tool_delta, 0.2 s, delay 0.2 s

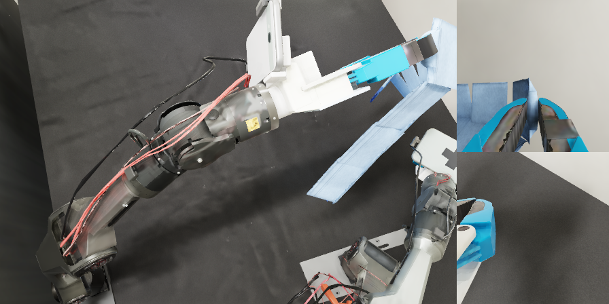R 475 864 286, 46 70 54, 78 -4 -62, 0. L 229 389 269, 92 -1 38, 15 -91 -39, 10. Camera 952, -1 94 33, 100 1 0

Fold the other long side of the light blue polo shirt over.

R500500500 L529458460510500505493
